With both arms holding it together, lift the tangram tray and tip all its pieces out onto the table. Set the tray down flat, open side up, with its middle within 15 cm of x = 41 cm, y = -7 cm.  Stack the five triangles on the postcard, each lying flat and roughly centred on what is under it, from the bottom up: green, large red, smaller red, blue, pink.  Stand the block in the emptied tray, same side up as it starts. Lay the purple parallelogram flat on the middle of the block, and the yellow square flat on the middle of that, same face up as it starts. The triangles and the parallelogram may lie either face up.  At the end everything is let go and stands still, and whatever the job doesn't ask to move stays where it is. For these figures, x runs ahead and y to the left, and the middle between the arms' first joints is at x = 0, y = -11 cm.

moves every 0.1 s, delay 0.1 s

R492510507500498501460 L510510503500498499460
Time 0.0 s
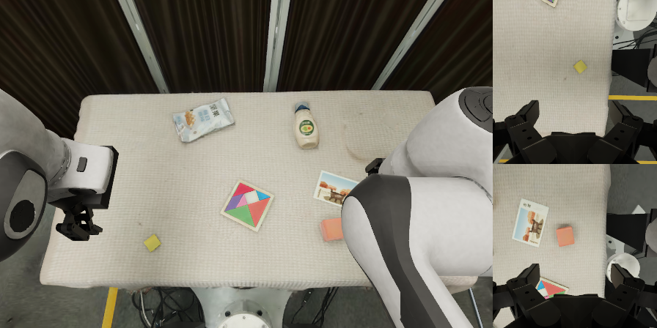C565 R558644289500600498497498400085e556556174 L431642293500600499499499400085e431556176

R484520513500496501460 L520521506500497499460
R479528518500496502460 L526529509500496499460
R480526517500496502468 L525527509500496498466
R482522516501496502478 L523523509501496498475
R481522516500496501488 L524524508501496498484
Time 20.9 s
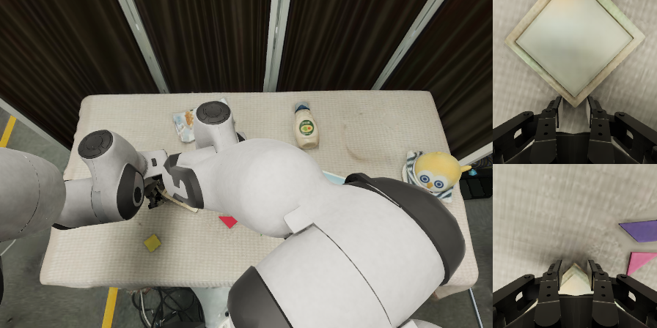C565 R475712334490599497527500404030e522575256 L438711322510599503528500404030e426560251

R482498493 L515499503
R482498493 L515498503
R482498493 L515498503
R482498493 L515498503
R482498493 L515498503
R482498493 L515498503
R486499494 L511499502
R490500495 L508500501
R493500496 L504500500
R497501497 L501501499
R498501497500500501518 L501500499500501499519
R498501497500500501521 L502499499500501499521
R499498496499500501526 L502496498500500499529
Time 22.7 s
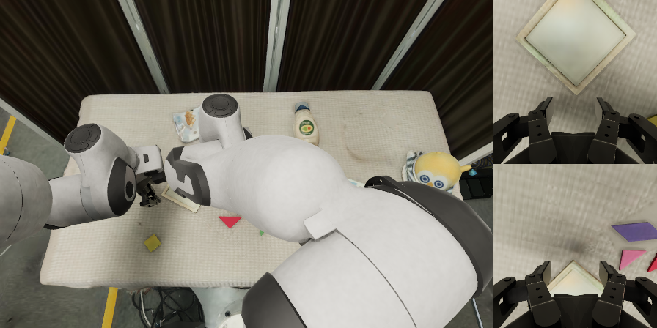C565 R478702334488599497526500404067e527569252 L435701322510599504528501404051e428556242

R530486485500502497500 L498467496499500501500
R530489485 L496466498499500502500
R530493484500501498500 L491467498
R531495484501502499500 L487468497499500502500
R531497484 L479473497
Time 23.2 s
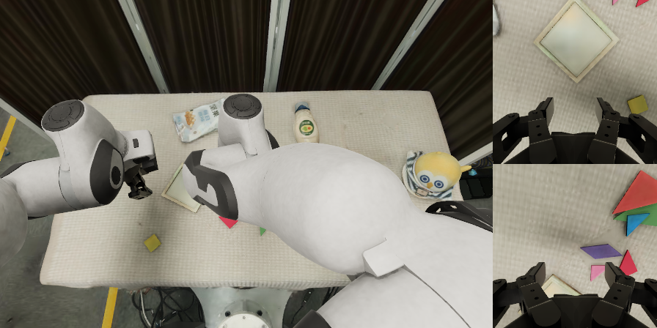C565 R493697326491600497523499403071e534561245 L432684322507600503528501404051e432551228

R531498484501501499500 L477476496498501502500
R531498484500501498500 L472483497
R530498485500501498500 L469486498499500502500
R530498484501502498500 L467492497
R531499484 L468495496499500502500
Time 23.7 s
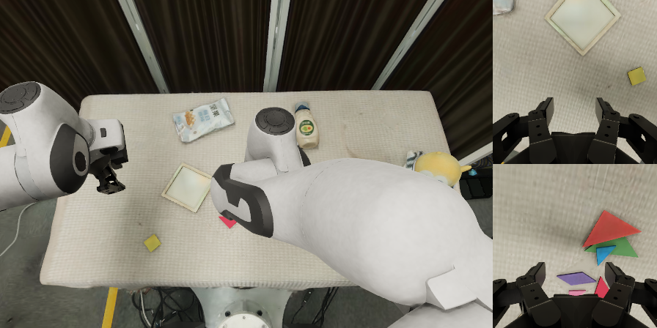C565 R509697319493600498521499402071e541556238 L417676321504600502528501404051e432550223

R531499484501501498500 L468497497499501502500
R531498484500502499500 L468499499499501502500
R531498485 L467500499499500502500
R531499484500501499500 L467500498
R530499484501501498500 L482499498
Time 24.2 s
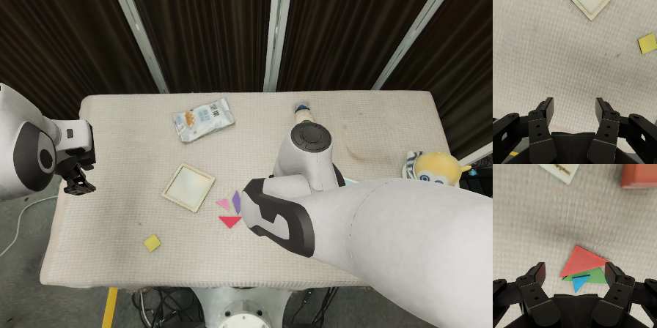C565 R526697311495600498518499402071e548553232 L399675321500600501528501404051e429550224

R529498484501501498500 L496499498
R530498484501502498500 L505499500
R531499484 L502499499
R530499484500502499500 L500499498
R530499484 L501499499
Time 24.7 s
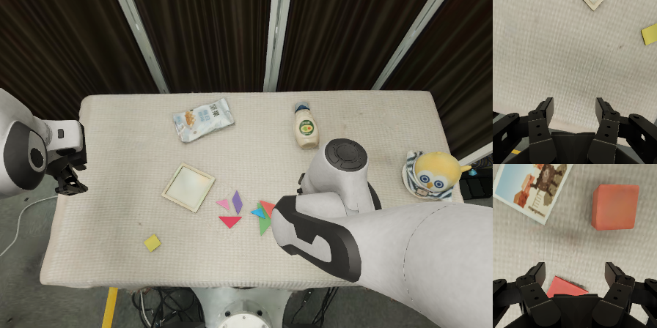C565 R541697303497600499514500401071e555551226 L398675321500600500528500404051e428550225

R528498486500501498500 L501498499
R523499487 L501499499
R517499489
R509499494
R508499495501501500500
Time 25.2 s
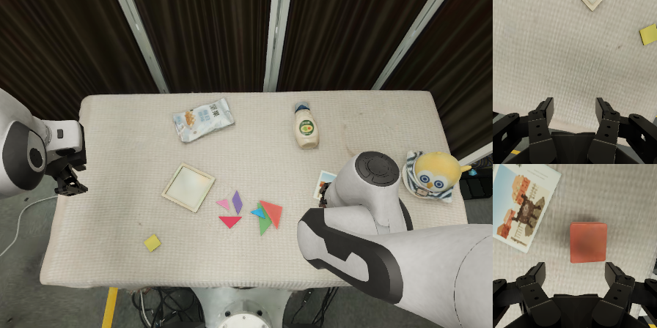C565 R552697298499600499513499401071e559550221 L398675320500600500528500404051e429550224

R508499495
R510500493
R509499495
R506499496500500499500
R506499495
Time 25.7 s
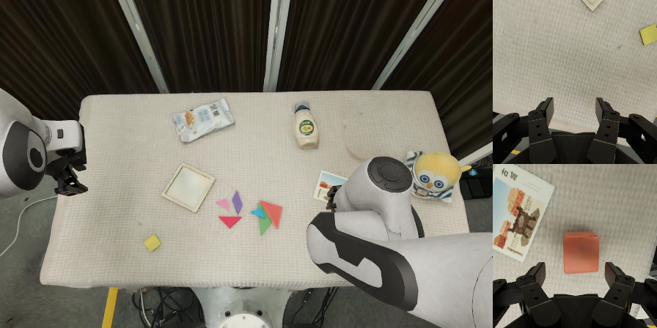C565 R556697297499600500512500401071e561549219 L398675320500600500528500404051e429550224

R506499494
R506499495
R504499497
R501499498
hold
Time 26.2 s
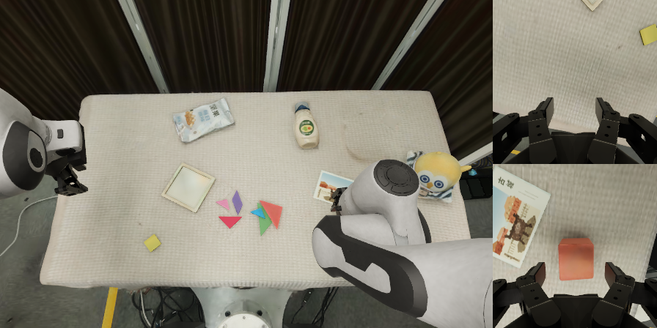C565 R559697295500600500512500401071e561549218 L398675320500600500528500404051e429550224

hold
hold
hold
hold
hold
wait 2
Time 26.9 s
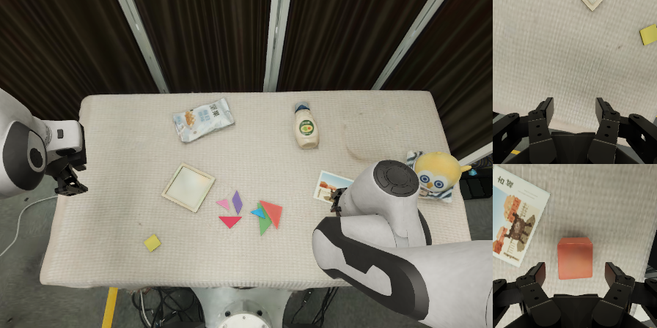C565 R558696295500600500512500401071e561550219 L398675320500600500528500404051e429550224

R499507499500499500500
R498514498500497500500
R498519500
R500516501
R501511502
R501509502
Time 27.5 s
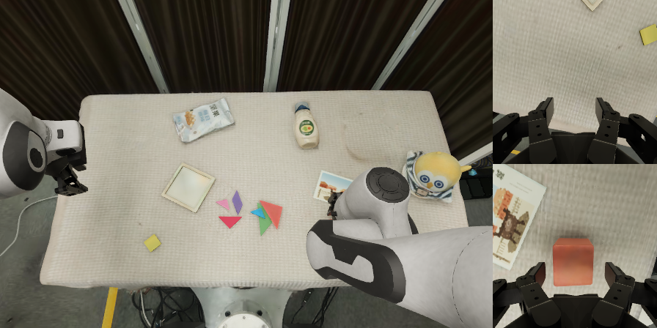C565 R558703294500600500515500401071e558551225 L398675320500600500528500404051e429550224

R500509502
R500509501
R500508501
R500506501
R499505501500500500460
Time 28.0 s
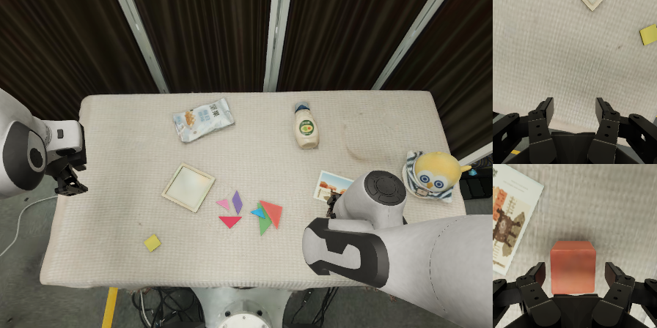C565 R558707294500600500515500401071e556552230 L398675320500600500528500404051e429550224

R499504501500500500460
R500503501500499500460
R500502502500499500460
R500501502500500500460
R500501501500500500460
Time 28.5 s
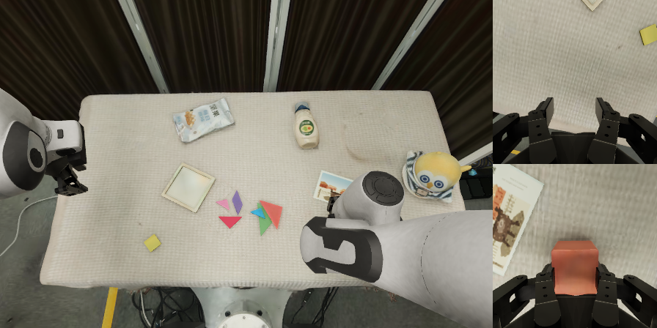C565 R558707294500600500515500401041e555552231 L398675320500600500528500404051e429550224

R500501500500500500460
R500501500500500500460
hold
R496489502500498500490
R491477504500495500490
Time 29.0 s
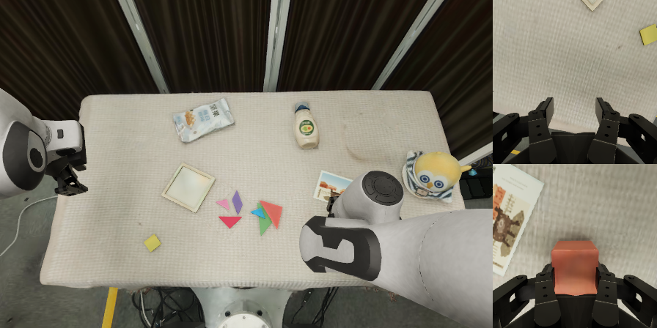C565 R557707295500600500517500401041e556552230 L398675320500600500528500404051e429550224

R480474506500493500490
R473482507500493500490
R468494509500493499490
R468497511500492499490
R470497511499493500490
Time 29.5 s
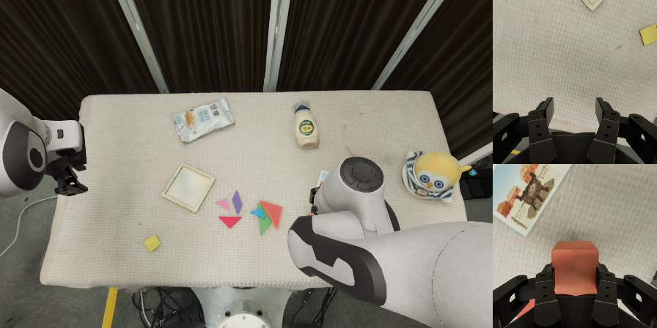C565 R543699299500600500531500405041e556550224 L398675320500600500528500404051e429550224

R469498511499493500490
R468499511500492500490
R468500511500492500490
R469500510500493500490
R469500511499493500490
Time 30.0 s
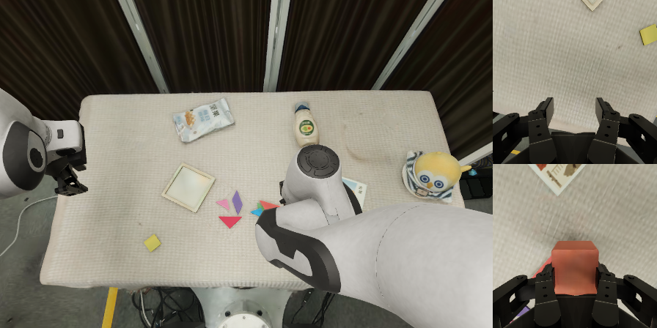C565 R526699305500600500545500411041e549552229 L398675320500600500528500404051e429550224

R469500511499492500490
R469500511500492500490
R469499511500493500490
R469499510500493500490
R469499512499492500490
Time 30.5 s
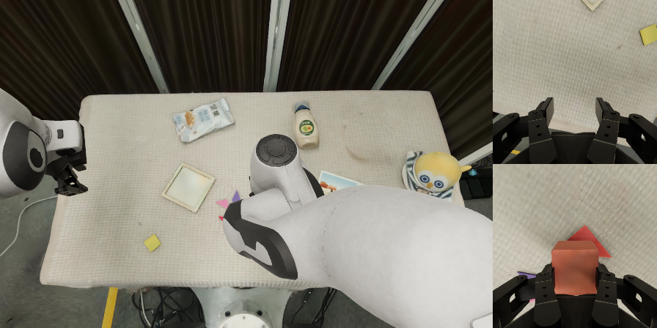C565 R509699310500600500558500418041e542555235 L398675320500600500528500404051e429550224

R469499512499492500490
R469499511500493500490
R469499511500493500490
R470500511500492500490
R470499513500492499490
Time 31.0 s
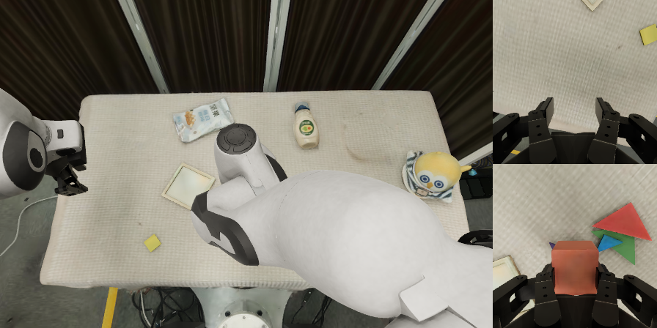C565 R492699315499600500569500428041e535559240 L398675320500600500528500404051e429550224

R470499513500492499490
R469499511500492499490
R470499512500492500490
R471499512500493499490
R470500512500493499490
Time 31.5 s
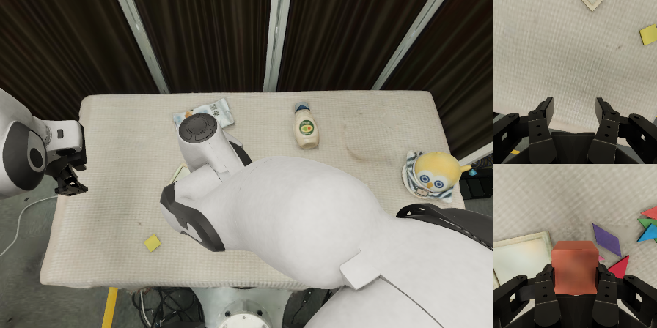C565 R475699321500600500579500439041e529564246 L398675320500600500528500404051e429550224

R469501513500492499490
R472503512500493500490
R479503511500494499490
R483503508500495499490
R492500505
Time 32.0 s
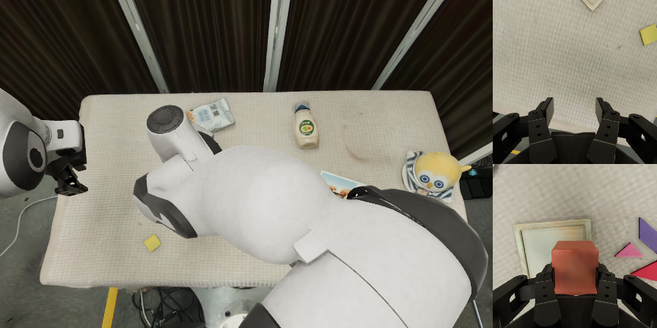C565 R461701326500600499586500450041e523570251 L398675320500600500528500404051e429550224

R495503504500498500490
R498506503500498499490
R495508504501498499490
R495506504
R496503504501498500490
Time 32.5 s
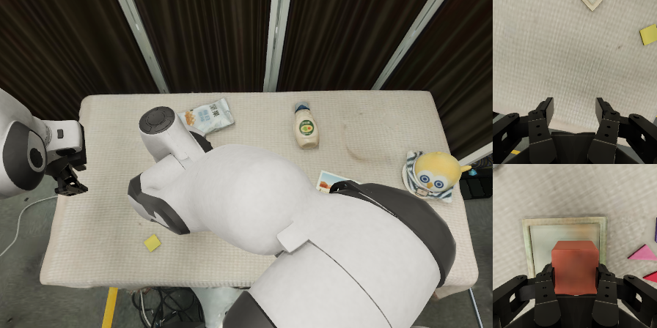C565 R458705327500600499588500453041e520574254 L398675320500600500528500404051e429550224

R497503504
R498503504
R500504502
R501503502
R501502502
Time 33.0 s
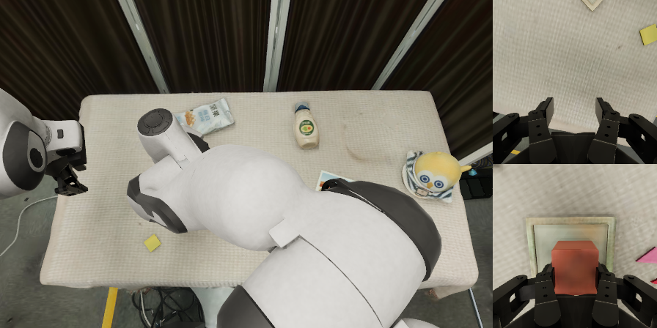C565 R457707327500600499589500454041e519575255 L398675320500600500528500404051e429550224

R501500502
R501499502
R501499502
R501499502
hold
hold
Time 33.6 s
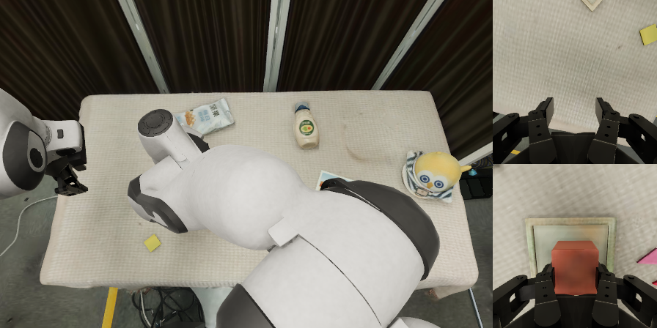C565 R457707328500600500589500454041e519576255 L398675320500600500528500404051e429550224

hold
hold
R501500500500500500530
R501499500500500500530
R500499500500500500530
R500498499500499500522
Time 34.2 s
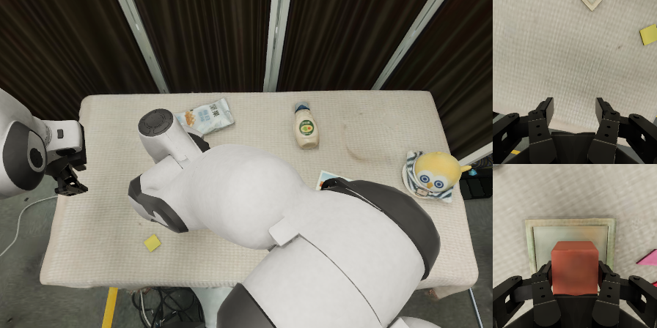C565 R457707328500600500589500454058e520575254 L398675320500600500528500404051e429550224

R501484499500499500513
R503470498
R512464495499493500500
R519471492499485500500
R528486491500482500500
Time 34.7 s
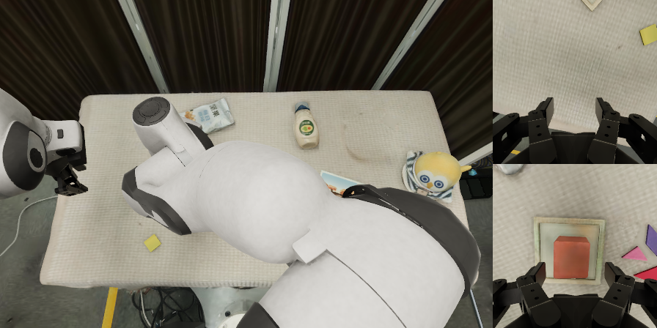C565 R461694326500600500594500465071e525569250 L398675320500600500528500404051e429550224

R530492490500481500500
R531498488500481501500
R531501489500482501500
R531507490500482500500
R530510489500481500500
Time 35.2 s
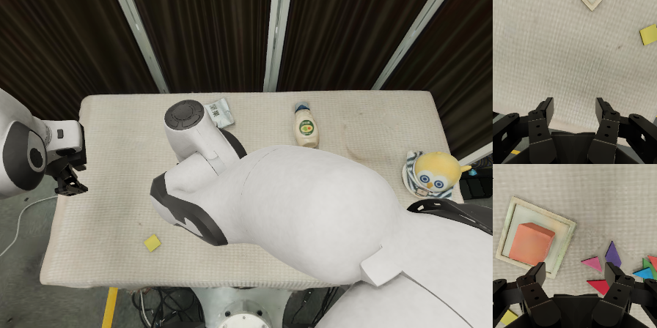C565 R477694321501600500600499500071e533562245 L398675320500600500528500404051e429550224

R525511491500483501500
R522511493500486501500
R516509494500489500500
R507505496500494500500
R505504497500495501500
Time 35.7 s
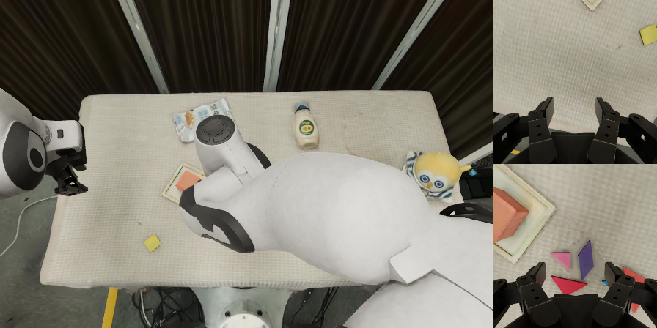C565 R487699318501600500597499523071e537560245 L398675320500600500528500404051e429550224

R507505498500494501500
R510507498500494500500
R507505498500495500500
R504504498500496500500
R504505499500496501500
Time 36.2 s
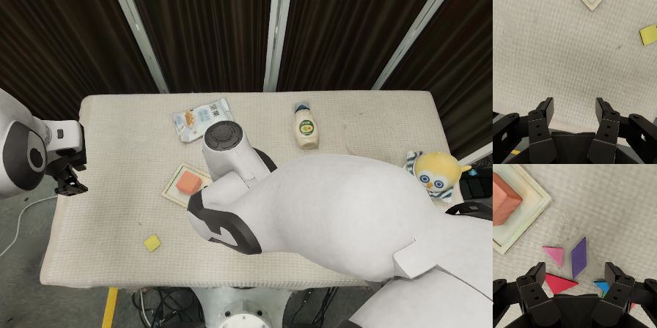C565 R491701317501600500594499533071e538560245 L398675320500600500528500404051e429550224

R506506498500496501500
R505505499500496500500
R502502499
hold
hold
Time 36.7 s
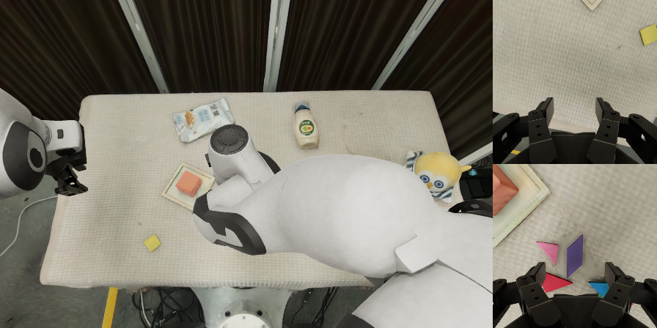C565 R492703316501600500593500538071e538561246 L398675320500600500528500404051e429550224

hold
hold
R501508501500501500464
R501514501500501500464
R501516502500501501467
R501511502500500501477
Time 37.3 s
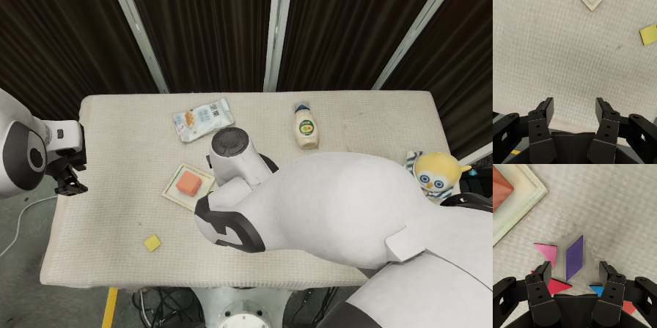C565 R493708316500600499593500536048e538562248 L398675320500600500528500404051e429550224

R501507501500500500487
R500507500
R500508501
R500505501
R500504501
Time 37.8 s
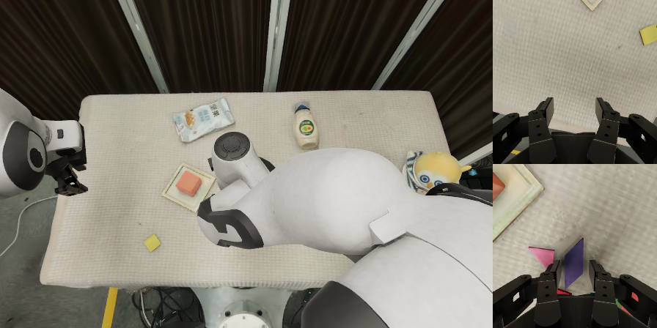C565 R493711316500600499593500536035e537564251 L398675320500600500528500404051e429550224

R500504500
R500504500
R500503501
R500501501501500500465
R500501501501500500465
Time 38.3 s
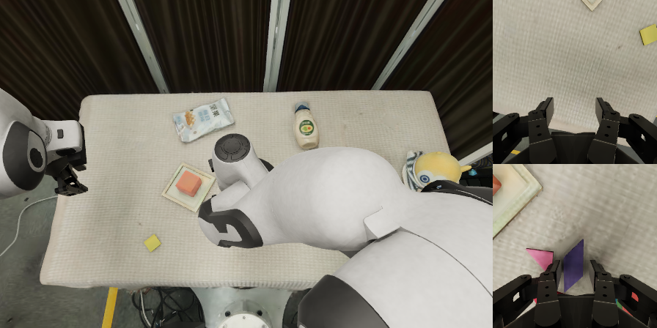C565 R493712316500600500593500536031e536565252 L398675320500600500528500404051e429550224

R501501500500500500469
R501501500500500500478
R501501500500500500478
R501501500500500500478
R501488500
R501475500
R498463500
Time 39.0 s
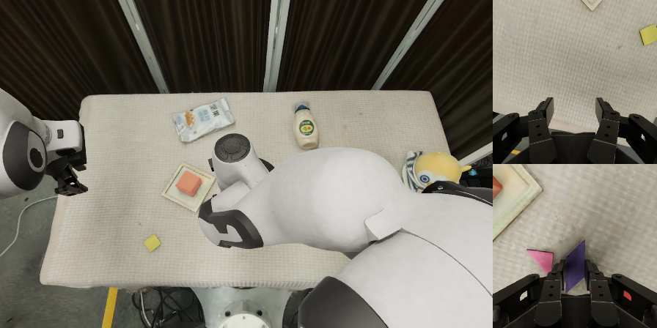C565 R493708317500600500593500536022e537563250 L398675320500600500528500404051e429550224

R495463499
R489469501
R486472503
R480475506
R476478506
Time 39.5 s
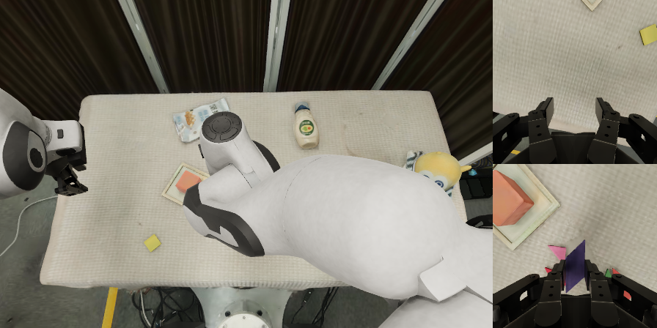C565 R487692319500600500593500537022e539559243 L398675320500600500528500404051e429550224

R471486507
R470491509
R469497510
R469499511
R469501510
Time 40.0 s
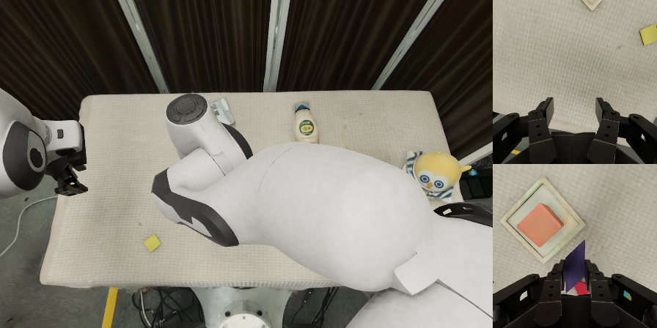C565 R472688323499600500593501536022e535562246 L398675320500600500528500404051e429550224

R469503510
R473508510
R477510508
R484509506
R491508503
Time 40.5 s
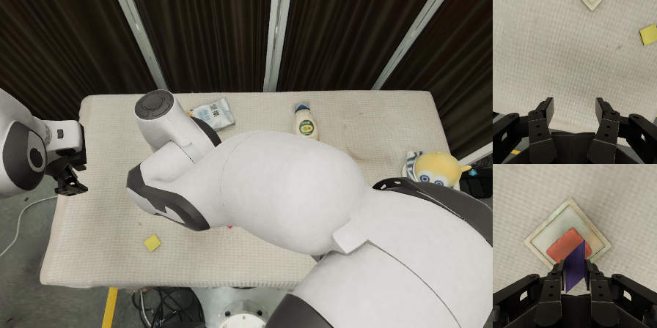C565 R459693328499600500593501536022e528568253 L398675320500600500528500404051e429550224

R496508502
R497509501
R496507502
R497505501
R497505501
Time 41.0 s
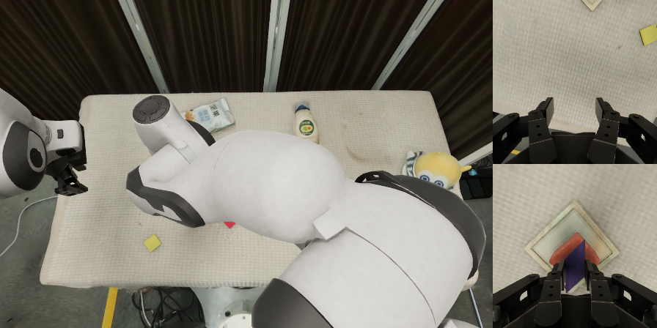C565 R457697328500600500593500536022e526571255 L398675320500600500528500404051e429550224

R498504501
R498504501
R499504501
R499502501
hold
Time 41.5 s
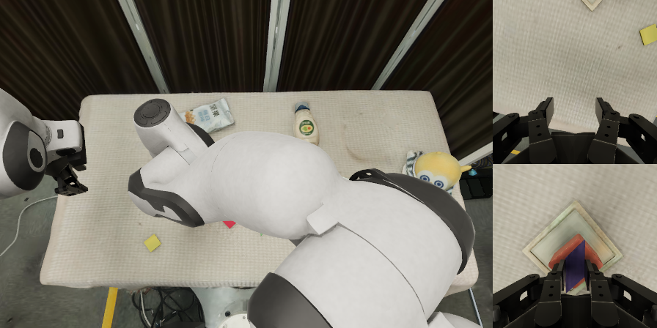C565 R457700328500600500593500536022e526573256 L398675320500600500528500404051e429550224

R498498500
R499498500
hold
hold
hold
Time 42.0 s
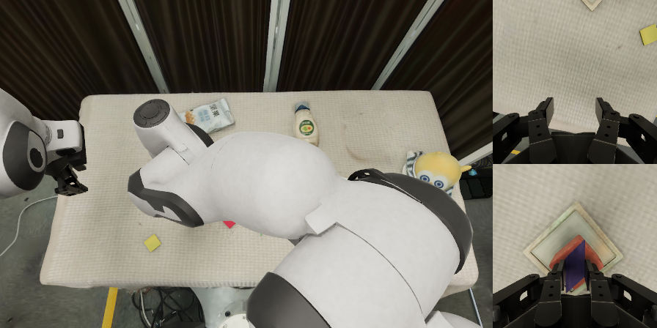C565 R457700328500600500593500536022e525573256 L398675320500600500528500404051e429550224

hold
hold
R500500500500500500514
R500499500500500500512
R502486499500495500512
R504472498500491500505
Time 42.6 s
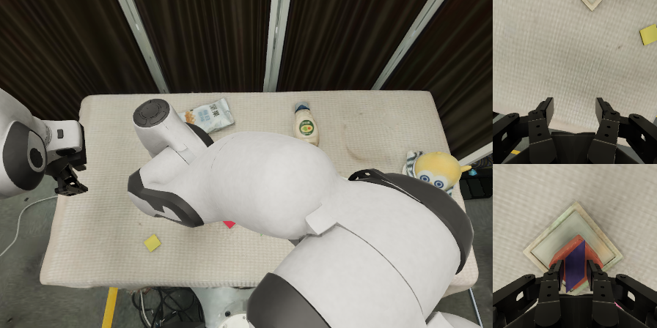C565 R457698328500600500592500539034e527571255 L398675320500600500528500404051e429550224

R514469494499487500500
R522477490499484500500
R529491487499483501500
R529494487500483501500
R529497487500484501500
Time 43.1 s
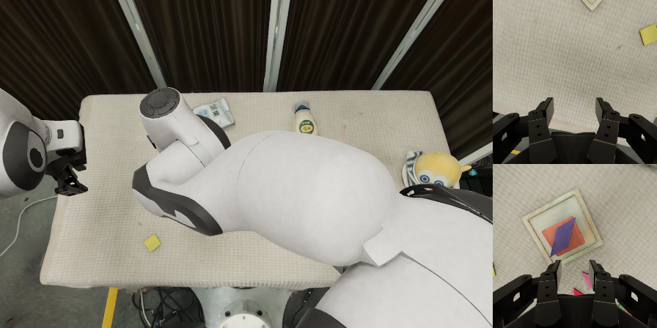C565 R469687324501600500577499564034e534563248 L398675320500600500528500404051e429550224

R529499487500484501500
R529503487500484501500
R530505487500484501500
R528508487500483501500
R527510487500483502500
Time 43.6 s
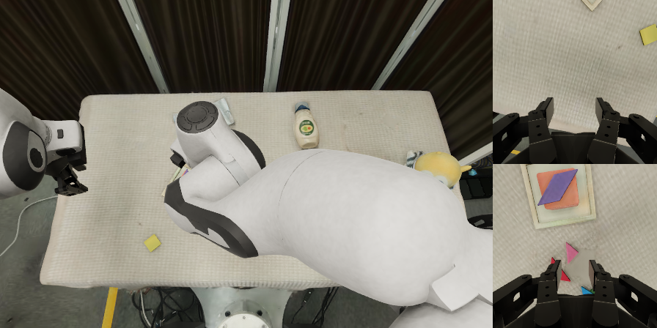C565 R485689317501600500552499585034e541558241 L398675320500600500528500404051e429550224

R526513488500484502500
R526515489500484501500
R514509494500491501500
R511509496500492501500
R512509496500489500500
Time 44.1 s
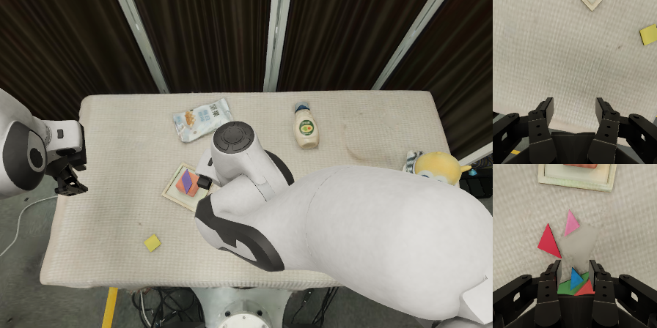C565 R495695312500600500530500595034e544556239 L398675320500600500528500404051e429550224

R517513494500490500500
R509507498501495501500
R504505499500496501500
R504506498500495501500
R507508497500495500500
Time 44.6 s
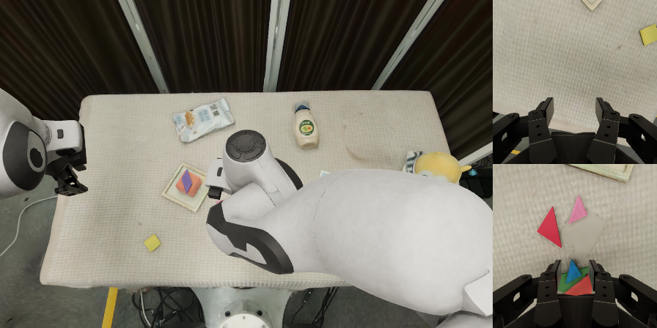C565 R501699310501600499518500598034e545556239 L398675320500600500528500404051e429550224

R506507499500496501500
R504505500500496500500
R504505500500496501500
R504506499500497501500
R505506499501497501500
